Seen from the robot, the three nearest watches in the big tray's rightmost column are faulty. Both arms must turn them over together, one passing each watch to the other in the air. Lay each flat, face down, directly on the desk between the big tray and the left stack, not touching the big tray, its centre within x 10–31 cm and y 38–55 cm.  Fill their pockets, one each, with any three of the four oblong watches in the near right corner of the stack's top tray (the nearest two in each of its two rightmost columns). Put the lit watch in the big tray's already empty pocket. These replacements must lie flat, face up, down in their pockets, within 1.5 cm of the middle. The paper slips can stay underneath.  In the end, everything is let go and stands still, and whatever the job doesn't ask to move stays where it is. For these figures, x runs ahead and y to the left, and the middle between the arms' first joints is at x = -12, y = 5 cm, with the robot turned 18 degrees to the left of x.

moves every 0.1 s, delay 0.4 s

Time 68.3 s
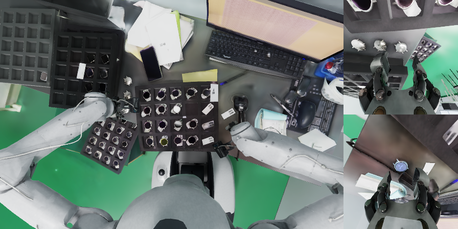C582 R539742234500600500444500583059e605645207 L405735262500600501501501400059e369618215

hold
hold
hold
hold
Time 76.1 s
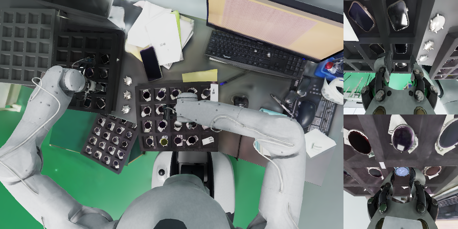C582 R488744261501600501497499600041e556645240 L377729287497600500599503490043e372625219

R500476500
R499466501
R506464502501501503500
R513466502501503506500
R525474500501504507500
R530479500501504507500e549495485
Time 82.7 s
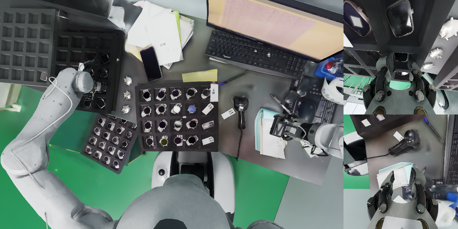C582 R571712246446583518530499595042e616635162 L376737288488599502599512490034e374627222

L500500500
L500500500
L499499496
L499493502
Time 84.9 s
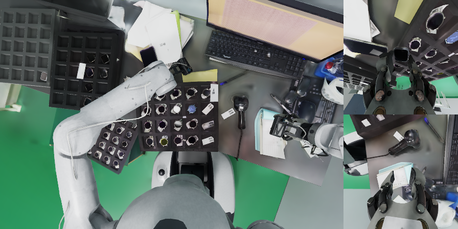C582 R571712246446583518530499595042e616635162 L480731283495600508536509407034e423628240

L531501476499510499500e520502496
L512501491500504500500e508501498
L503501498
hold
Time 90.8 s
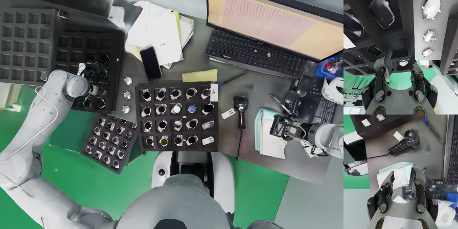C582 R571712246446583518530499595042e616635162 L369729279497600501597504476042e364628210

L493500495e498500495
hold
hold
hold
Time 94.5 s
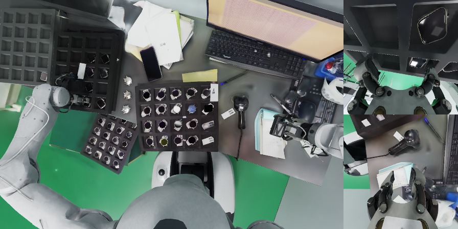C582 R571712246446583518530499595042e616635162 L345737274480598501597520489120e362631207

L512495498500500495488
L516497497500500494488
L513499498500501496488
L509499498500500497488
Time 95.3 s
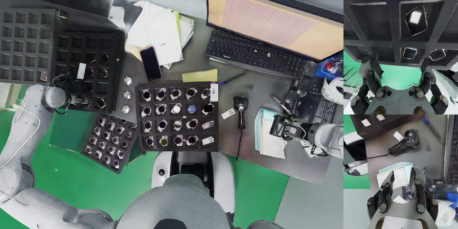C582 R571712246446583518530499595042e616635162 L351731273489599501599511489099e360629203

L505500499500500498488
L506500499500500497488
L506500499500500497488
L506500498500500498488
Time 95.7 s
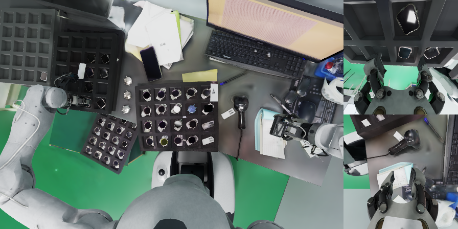C582 R571712246446583518530499595042e616635162 L354731272493600500599507489081e360629203

L504500498500500499488
L502500499499500499488
L501500500500500500488
L500500501500500500488
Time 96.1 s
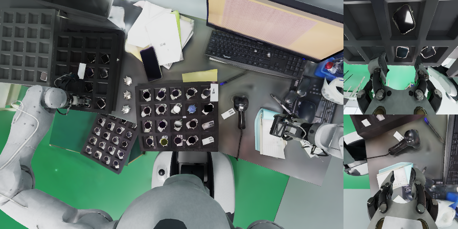C582 R571712246446583518530499595042e616635162 L356731272496600500599504489066e360629202

L501501500500500500489
L500500500500500500493
hold
hold
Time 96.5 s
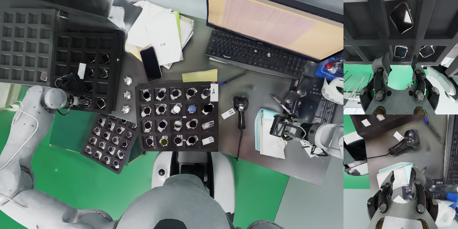C582 R571712246446583518530499595042e616635162 L356731271497600500599503489048e359629202

hold
L501509500500500501500
L501517500500500503500
L500516498
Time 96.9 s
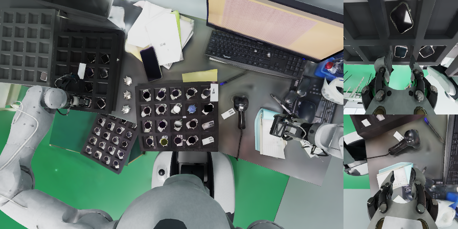C582 R571712246446583518530499595042e616635162 L356731272497600500599504489043e360629202

L499512498
L499507499
L499505499
L499505499500500502500
L499505499500500504500
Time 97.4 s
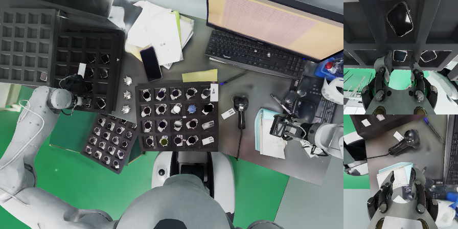C582 R571712246446583518530499595042e616635162 L356736272494600501599506489043e360630204

L499505499500500504500
L500504499500501504500
L500504499500501502495
L501503499500501501495
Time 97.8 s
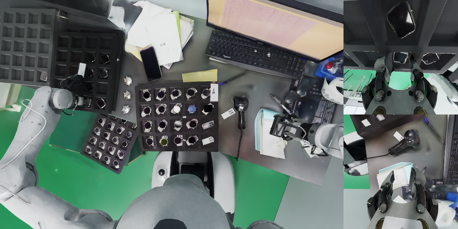C582 R571712246446583518530499595042e616635162 L356737272491600501599509490041e361631204

L501503499500501500490
L502503499500501500490
L502503499500501500495
L502503499500501499495
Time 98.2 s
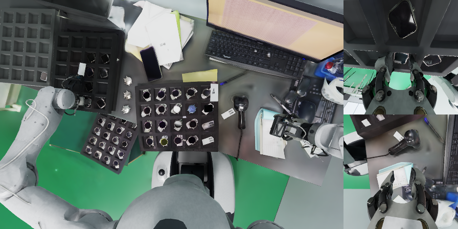C582 R571712246446583518530499595042e616635162 L355737272488599501599512490037e361631204

L502497500500500499495
L502492501500500499505
L502478501
L500467502
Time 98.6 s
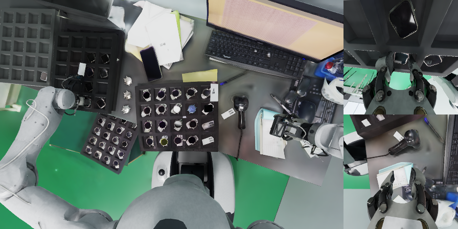C582 R571712246446583518530499595042e616635162 L355737272488599501599512489037e361630204

L500468504
L500500500500500500505
L500500500
L500498497499500500505
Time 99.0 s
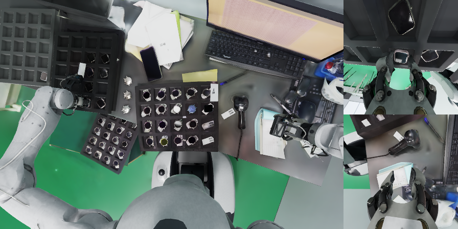C582 R571712246446583518530499595042e616635162 L356729272488599500599512489032e360629203

L500494503501500500505
L500501501501500498515
L499504500501500496517
L498504499500499497513
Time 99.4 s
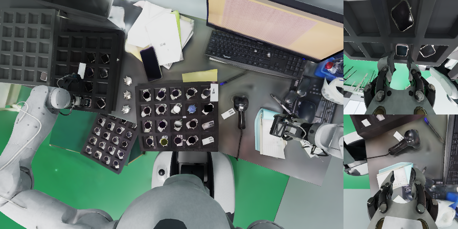C582 R571712246446583518530499595042e616635162 L356728272488599500599511489027e359628202

L498504499500499498500
L500504500500500496500
L500504500500500497500
L498502501
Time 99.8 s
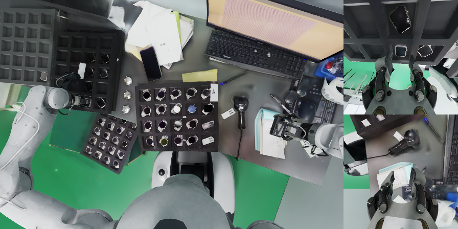C582 R571712246446583518530499595042e616635162 L356729272492600501599508489042e359628201

hold
hold
hold
hold
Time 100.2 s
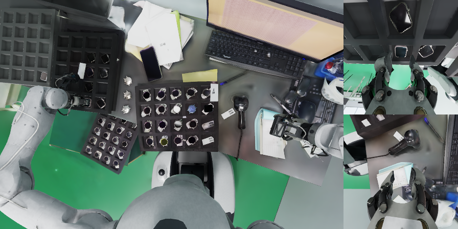C582 R571712246446583518530499595042e616635162 L356730272495600501599505489043e359628202

L500508500
L500517499500499499500
L500517498
L499512497
L499507499
L499505499
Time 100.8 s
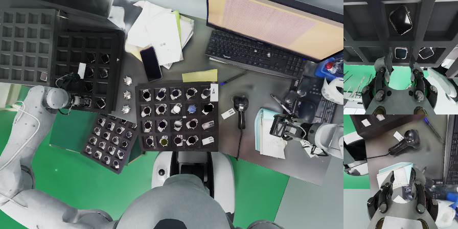C582 R571712246446583518530499595042e616635162 L357734272496600501599504490043e360629203

L499505499500500503500
L499505499500500506500
L500504499500501506500
L500504499500501504500
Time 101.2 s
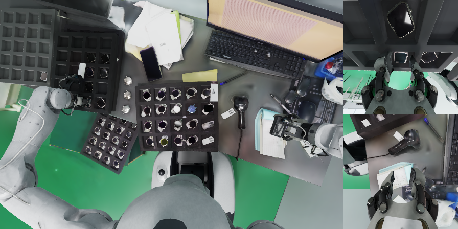C582 R571712246446583518530499595042e616635162 L356737272495600501599505490042e360631204

L501503499500501502495
L501502499500500501495
L501502499500500500490
L502502499500501500490
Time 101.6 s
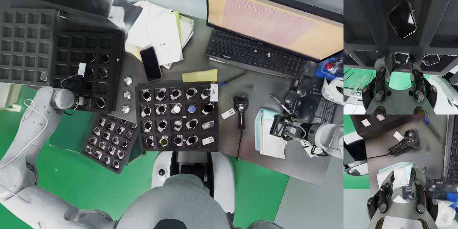C582 R571712246446583518530499595042e616635162 L356737272489599502599511490040e361631204

L503502499500501500490
L503502499500501499490
L503502499500501499495
L503502499500501499495
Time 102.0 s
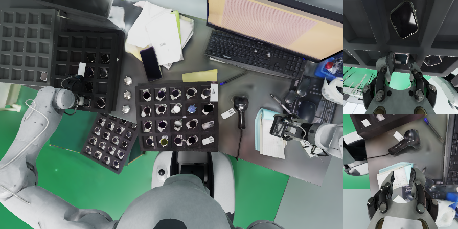C582 R571712246446583518530499595042e616635162 L355737272488599502599512491034e361631204

L503497500500500499495
L503491502499500499505
L503478502
L501467503
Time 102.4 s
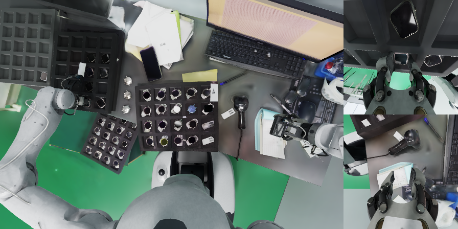C582 R571712246446583518530499595042e616635162 L355737272488599502599512490034e361630204

L500468503
L500500500500500500500
L500500500
L500498497
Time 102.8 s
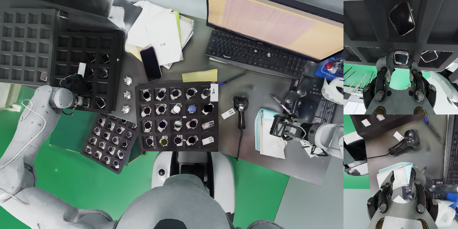C582 R571712246446583518530499595042e616635162 L356730272489599500599511490034e360629204

L499494502
hold
hold
hold
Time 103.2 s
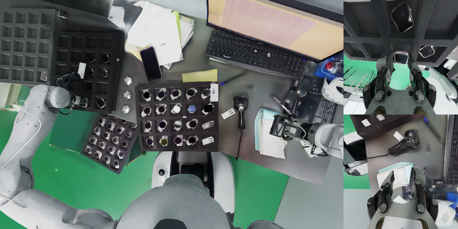C582 R571712246446583518530499595042e616635162 L356728272489599500599511490034e360628203

L504499502500501500500e500499501
L517499510500505500500e504500508
L537500520500511501500e510500520
L558501529500516501500e517500531
L576502532499520500500e525501539
L592502531499524500500e532502544
L607504525499527500500e540503546
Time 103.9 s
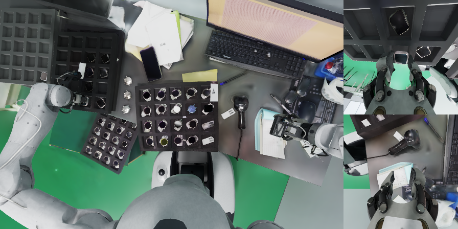C582 R571712246446583518530499595042e616635162 L362727276488599501598512483034e363627207

L619505516498530500500e548504546
L626505504498531500500e555505544
L631505490499532499500e560506539
L630505475499532499500e563507533
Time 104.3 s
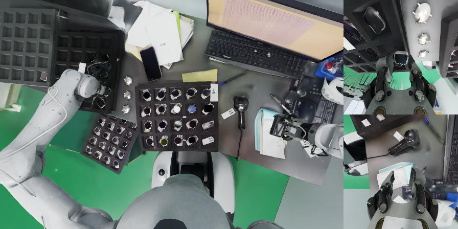C582 R571712246446583518530499595042e616635162 L398728287489599504588512453034e375628221

L626504462498532499500e566508526
L617503451498530498500e566507519
L606501444498528498500e563506512
L591500441499525498500e558506506
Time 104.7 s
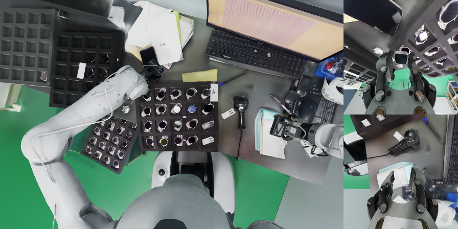C582 R571712246446583518530499595042e616635162 L455730281492599507555510417034e401630236

L575499442499522498500e550506501
L558499448499518498500e541505499
L542499460499514499500e531504497
L524499475500508499500e519502498
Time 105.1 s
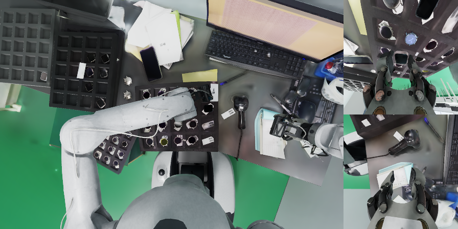C582 R571712246446583518530499595042e616635162 L494730258497600507521508403034e424632241

L509500489500503500500e507501499
L502500497
hold
hold
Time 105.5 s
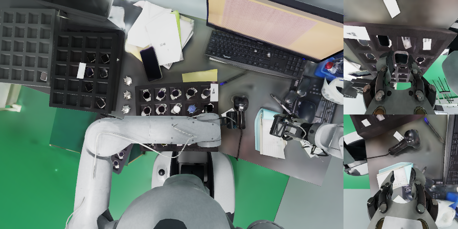C582 R571712246446583518530499595042e616635162 L508729244500600507505507400034e435633240

hold
hold
L502510500
L503519500
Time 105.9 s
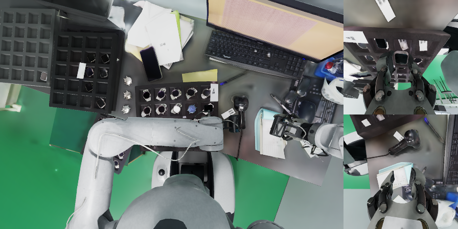C582 R571712246446583518530499595042e616635162 L508729243499600507504507400034e437634240

L503524499499501500500
L503524499
L501521500
L500518499
L498515499
L497512499
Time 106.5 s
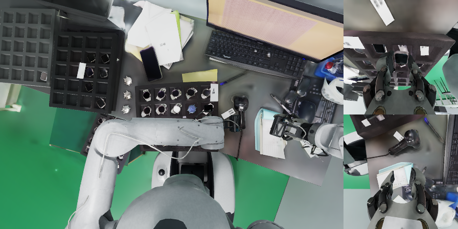C582 R571712246446583518530499595042e616635162 L510738244500600506504506400034e439638239

L497509499
L498507500e495510499
L498506500e495510499
L499506498
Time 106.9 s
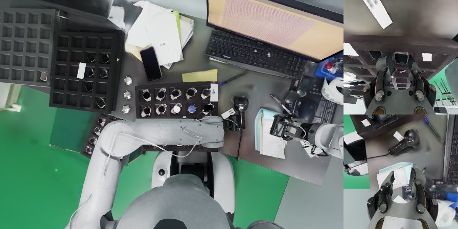C582 R571712246446583518530499595042e616635162 L510743243500600506504506400034e440642238

L500500500
L500500500
L501495500
L501495500
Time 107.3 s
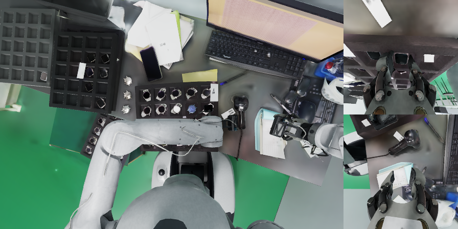C582 R571712246446583518530499595042e616635162 L509744244499600507504507400034e439644238

L500497500
hold
hold
hold
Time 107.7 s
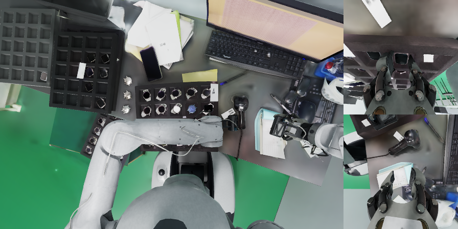C582 R571712246446583518530499595042e616635162 L510743244500600506504506400034e439644238

hold
L498500500
L496500499
L497502499
L498504500
L499505500
L499505500
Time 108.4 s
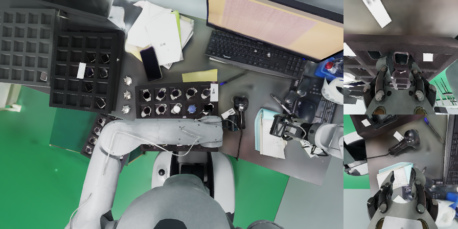C582 R571712246446583518530499595042e616635162 L509743243500600506504506400034e439643238

L500503500501500500514
L500502500501500500509
L501501499500500500506e499505499
hold
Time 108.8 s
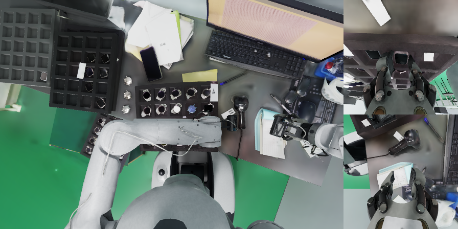C582 R571712246446583518530499595042e616635162 L508745244500600506504506400036e438644238

hold
hold
L500498499
L500496499
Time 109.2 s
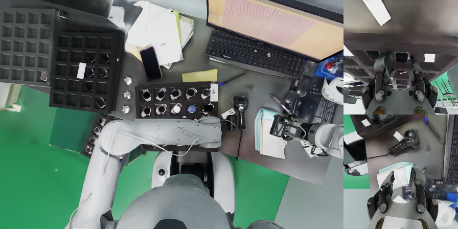C582 R571712246446583518530499595042e616635162 L508745244500600507504507400043e438644238

L500494500
L500493500
L500492500
L500493501
L500493502
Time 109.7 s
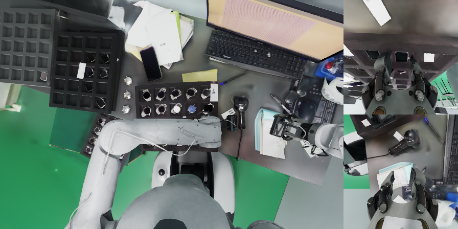C582 R571712246446583518530499595042e616635162 L508744243500600507504507400043e438644238

L500493502
L500492501
L500493501
L500493501
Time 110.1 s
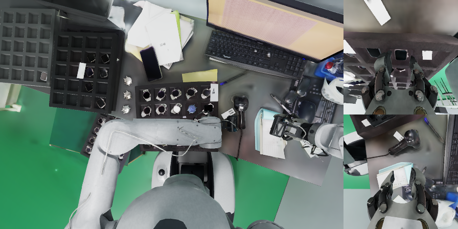C582 R571712246446583518530499595042e616635162 L508742243500600506504506400043e437643238

L499493502
L500492502
L500492502
L500492501
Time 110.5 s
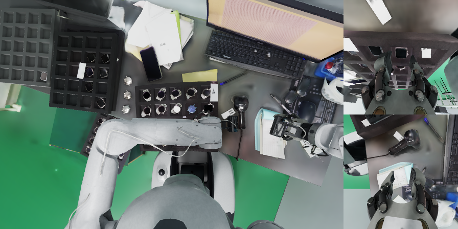C582 R571712246446583518530499595042e616635162 L508739243500600506504506400043e437641239

L500493501
L500493501
L500493501
L500494501
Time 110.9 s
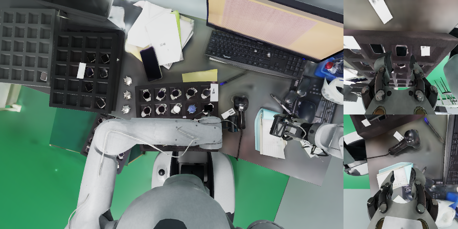C582 R571712246446583518530499595042e616635162 L508736243500600506504506400043e436640239

L500494502501500500540
L499494501501500500540
L499493501500500500540e501490501
L500493501500500500540e502489501
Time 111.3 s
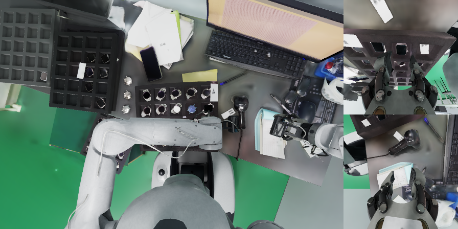C582 R571712246446583518530499595042e616635162 L508734243500600506504506400049e436639239

L500492503501500501535
L500493501501500500521
L501493501501500500507
L500493501
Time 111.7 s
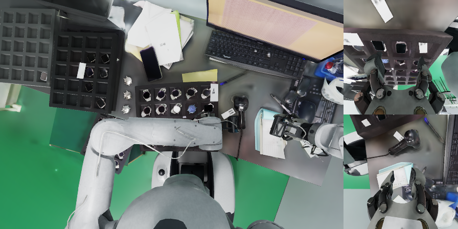C582 R571712246446583518530499595042e616635162 L508732243500600506504506400099e436637240

L500492501
L500492501
L500492501
L500493501
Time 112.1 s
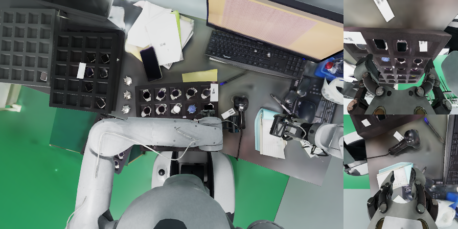C582 R571712246446583518530499595042e616635162 L508730243500600507504507400120e436635240

L500495501e502490500
L500497502e502492500
L499499502
hold
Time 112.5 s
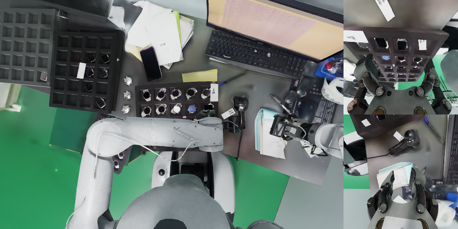C582 R571712246446583518530499595042e616635162 L508728243500600507504507400120e436633240

hold
L496499507500498500500e497500500
L484500524499492500500e486501501
L464502549499484500500e471503502
